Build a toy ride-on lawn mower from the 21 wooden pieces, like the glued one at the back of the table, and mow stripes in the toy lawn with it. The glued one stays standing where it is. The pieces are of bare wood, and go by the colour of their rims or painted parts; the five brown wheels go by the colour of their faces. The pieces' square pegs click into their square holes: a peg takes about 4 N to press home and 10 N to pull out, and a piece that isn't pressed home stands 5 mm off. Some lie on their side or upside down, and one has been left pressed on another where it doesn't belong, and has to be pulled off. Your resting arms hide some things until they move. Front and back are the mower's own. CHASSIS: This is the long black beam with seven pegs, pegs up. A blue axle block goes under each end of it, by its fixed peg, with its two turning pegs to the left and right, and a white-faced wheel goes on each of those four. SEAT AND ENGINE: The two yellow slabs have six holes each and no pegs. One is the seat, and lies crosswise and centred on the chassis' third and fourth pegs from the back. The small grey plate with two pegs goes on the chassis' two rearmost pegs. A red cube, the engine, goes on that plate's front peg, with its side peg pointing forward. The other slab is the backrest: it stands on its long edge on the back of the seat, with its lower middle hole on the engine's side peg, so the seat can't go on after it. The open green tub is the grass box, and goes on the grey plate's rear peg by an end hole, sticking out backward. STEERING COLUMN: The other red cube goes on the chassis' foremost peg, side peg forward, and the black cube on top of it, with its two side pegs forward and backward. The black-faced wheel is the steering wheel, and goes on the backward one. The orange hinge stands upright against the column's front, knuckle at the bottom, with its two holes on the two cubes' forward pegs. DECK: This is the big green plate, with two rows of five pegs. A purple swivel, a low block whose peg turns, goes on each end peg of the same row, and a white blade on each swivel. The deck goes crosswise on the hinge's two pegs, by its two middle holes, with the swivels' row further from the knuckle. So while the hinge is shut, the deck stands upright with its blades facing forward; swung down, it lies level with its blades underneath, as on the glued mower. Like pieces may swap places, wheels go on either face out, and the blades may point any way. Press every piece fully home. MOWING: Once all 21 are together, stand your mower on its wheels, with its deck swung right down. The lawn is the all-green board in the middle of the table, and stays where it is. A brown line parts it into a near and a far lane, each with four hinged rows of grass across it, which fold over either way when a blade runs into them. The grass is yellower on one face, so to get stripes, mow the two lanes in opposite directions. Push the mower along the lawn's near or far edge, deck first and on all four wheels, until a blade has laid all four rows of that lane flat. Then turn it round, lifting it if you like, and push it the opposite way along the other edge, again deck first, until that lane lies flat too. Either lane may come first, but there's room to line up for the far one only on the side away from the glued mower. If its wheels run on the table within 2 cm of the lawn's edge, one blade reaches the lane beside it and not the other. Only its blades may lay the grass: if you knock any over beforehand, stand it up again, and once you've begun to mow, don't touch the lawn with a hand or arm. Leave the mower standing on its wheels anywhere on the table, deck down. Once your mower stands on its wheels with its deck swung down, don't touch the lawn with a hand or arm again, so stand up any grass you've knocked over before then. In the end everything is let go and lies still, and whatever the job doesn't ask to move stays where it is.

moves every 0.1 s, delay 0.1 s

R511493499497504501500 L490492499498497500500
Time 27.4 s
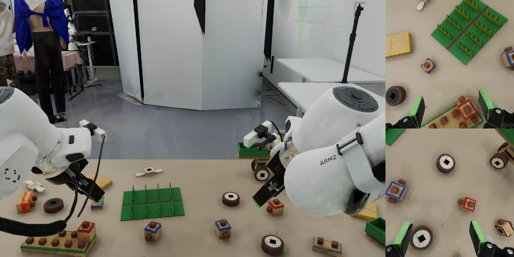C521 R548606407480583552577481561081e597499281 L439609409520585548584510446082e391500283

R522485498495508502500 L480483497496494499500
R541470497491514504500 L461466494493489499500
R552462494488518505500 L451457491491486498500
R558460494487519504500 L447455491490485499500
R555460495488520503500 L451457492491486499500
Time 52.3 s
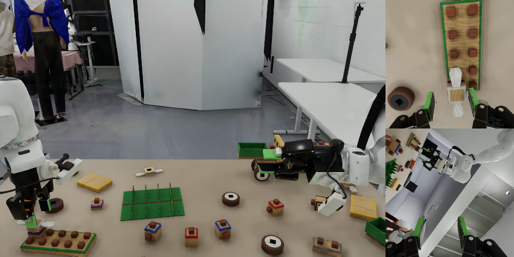C521 R541581404400500500500414450048e599504314 L410619407505600502493503400054e386503301

L536493551501492492500
L538498557502492491500
L538498556502492490500
L537497555502491488500
L537498555501491488500
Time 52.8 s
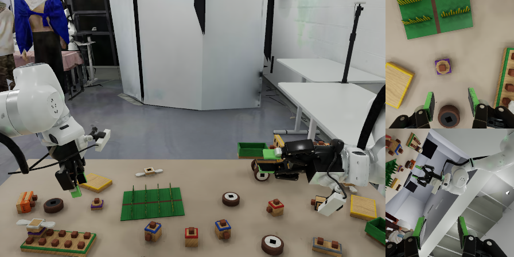C521 R541581404400500500500414450048e599504314 L427617431518598508509506401054e410508315

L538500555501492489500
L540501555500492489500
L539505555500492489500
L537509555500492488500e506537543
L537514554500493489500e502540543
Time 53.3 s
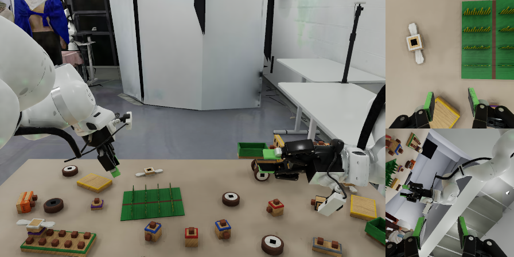C521 R541581404400500500500414450048e599504314 L446619459535593514526504404054e424524334

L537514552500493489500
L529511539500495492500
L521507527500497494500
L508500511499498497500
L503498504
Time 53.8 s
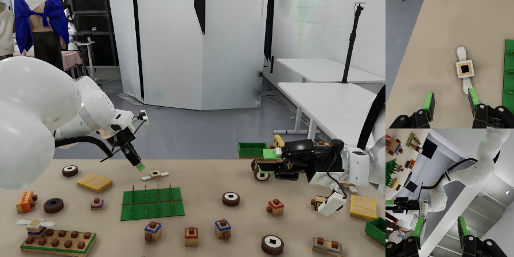C521 R541581404400500500500414450048e599504314 L459625479546587518537500407054e425541349

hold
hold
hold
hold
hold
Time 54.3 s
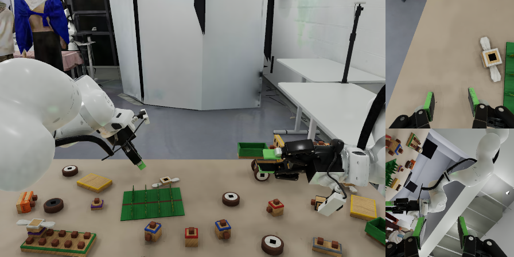C521 R541581404400500500500414450048e599504314 L459625480546587518537500407054e424541349

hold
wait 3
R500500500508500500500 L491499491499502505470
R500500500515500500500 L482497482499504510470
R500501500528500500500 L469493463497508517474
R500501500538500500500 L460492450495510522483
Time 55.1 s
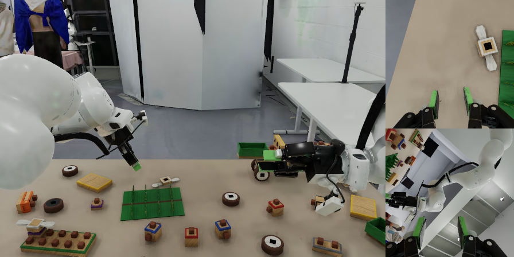C521 R540581404400500500500429430048e599504315 L453624473535593513530502405030e426536344

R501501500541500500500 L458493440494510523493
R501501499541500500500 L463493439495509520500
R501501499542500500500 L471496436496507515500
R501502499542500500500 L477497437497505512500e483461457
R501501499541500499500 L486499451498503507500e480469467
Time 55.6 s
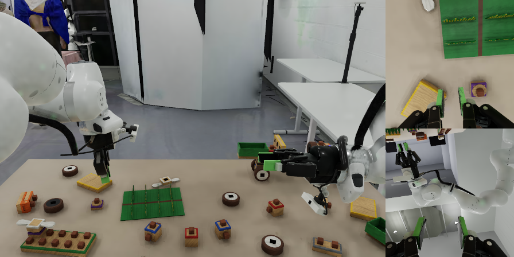C521 R541581405400499500500492400048e599504316 L436621445505600501516500401023e427522329

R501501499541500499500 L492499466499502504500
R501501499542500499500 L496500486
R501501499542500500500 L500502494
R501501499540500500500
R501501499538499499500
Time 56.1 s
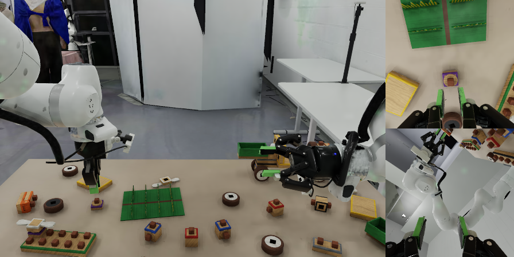C521 R541581405400499501499565424048e599504316 L433620433500600499514500401023e422513320

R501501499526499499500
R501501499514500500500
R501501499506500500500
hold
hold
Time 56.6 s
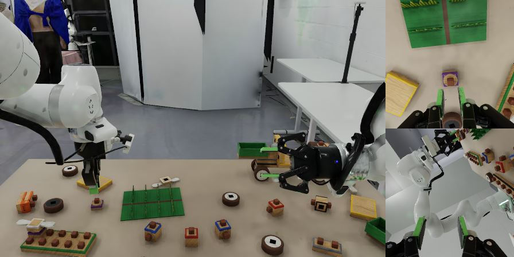C521 R541582404400500500500587450048e599504316 L433620433499600500514500401023e422514320

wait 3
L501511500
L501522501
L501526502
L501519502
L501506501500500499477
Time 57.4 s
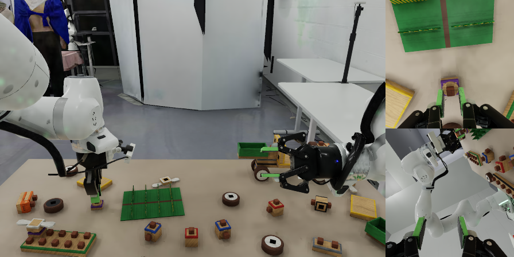C521 R541582404400500500500587450048e599504316 L434629433499600500514500401023e425515322

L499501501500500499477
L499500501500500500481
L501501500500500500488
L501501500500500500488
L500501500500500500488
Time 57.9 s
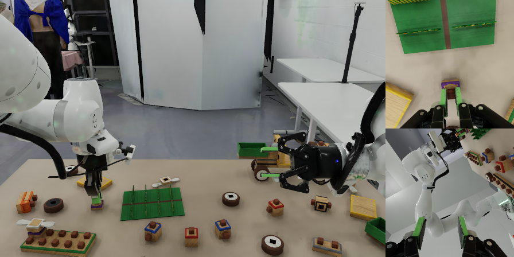C521 R541582404400500500500587450048e599504316 L434629433500600500513500401013e424515322

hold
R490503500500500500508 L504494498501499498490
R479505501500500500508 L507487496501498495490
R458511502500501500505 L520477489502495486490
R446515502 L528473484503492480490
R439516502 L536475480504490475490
